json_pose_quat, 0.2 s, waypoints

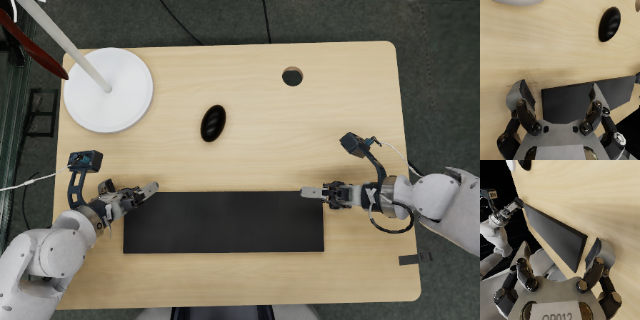R 395 -176 50, 12 79 -61, 1 -61 -79, 110. L 419 205 33, 55 -38 -75, 0 -89 45, 109. Camera 313 -27 873, 19 1 -98, -1 -100 -1
{"right": {"position": [0.395, -0.176, 0.050], "rotation": [0.439, -0.897, 0.021, -0.054], "gripper": 0.110}, "left": {"position": [0.419, 0.205, 0.033], "rotation": [0.224, 0.932, 0.067, 0.276], "gripper": 0.109}}

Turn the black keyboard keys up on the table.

{"right": {"position": [0.391, -0.169, 0.054], "rotation": [0.436, -0.898, 0.023, -0.050]}, "left": {"position": [0.416, 0.196, 0.033], "rotation": [0.224, 0.932, 0.068, 0.275], "gripper": 0.110}}
